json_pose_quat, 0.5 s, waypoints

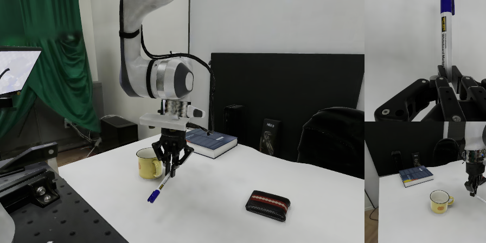R 481 205 90, -20 -7 -98, -35 94 0, 15. Camera 46 -265 441, 69 67 -28, 69 -72 0
{"arm": {"position": [0.481, 0.205, 0.090], "rotation": [0.104, 0.177, -0.979, 0.018], "gripper": 0.015}}

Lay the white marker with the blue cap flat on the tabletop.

{"arm": {"position": [0.461, 0.183, 0.046], "rotation": [0.163, 0.185, -0.969, 0.031], "gripper": 0.000}}
